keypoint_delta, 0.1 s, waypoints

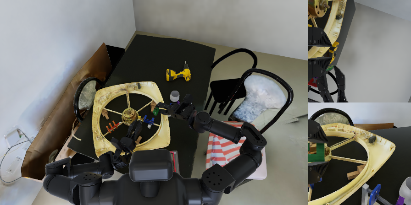R 15 991 640, -65 57 50, 47 82 -32, 39. L -118 975 525, 36 -4 93, 87 -34 -35, 22. Camera 1185, -1 82 57, 100 2 0

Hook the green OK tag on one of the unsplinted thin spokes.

R462499482512522490474459515 L498500500499503500507500497
